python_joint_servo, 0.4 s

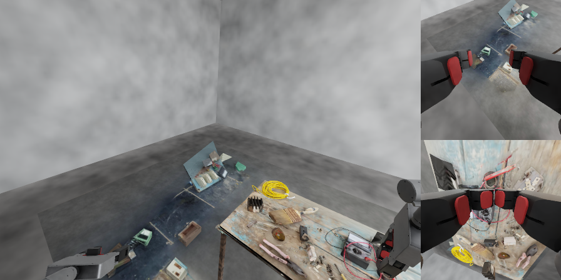R joints 150 -67 83 54 11 -100 -63, 606 -731 89, 21 -17 -96, -75 60 -27, 2. L joints -82 -95 102 -102 20 50 -19, 702 437 -8, 74 4 -67, 2 -100 -3, 106. Torso joints 542. Base. Camera 121 1 824, 92 -2 -40, 0 -100 3
right.servo_j([2.619, -1.163, 1.452, 0.948, 0.191, -1.748, -1.099])
right.gripper.move(0.002)
left.servo_j([-1.437, -1.651, 1.788, -1.780, 0.354, 0.866, -0.337])
left.gripper.move(0.106)
torso.move(0.542)
base.move(0.000, 0.000, 0.000)

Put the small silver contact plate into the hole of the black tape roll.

right.servo_j([2.639, -1.100, 1.483, 0.872, 0.270, -1.700, -1.263])
right.gripper.move(0.001)
base.move(0.000, 0.000, 0.002)
